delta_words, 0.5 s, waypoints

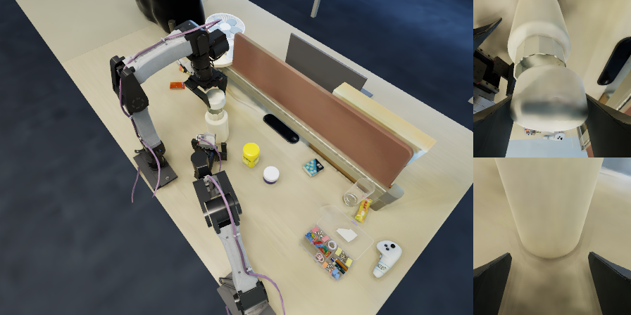R -101 832 563, 18 6 98, 98 -2 -18, 87. L -87 649 640, 5 100 6, 71 -8 70, 73. Camera 877, -1 86 51, 100 1 0

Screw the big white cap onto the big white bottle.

R right 1 down 1 away 2 cw 1 open 1 L left 2 down 3 away 3 tipnear 2 ccw 3 close 41
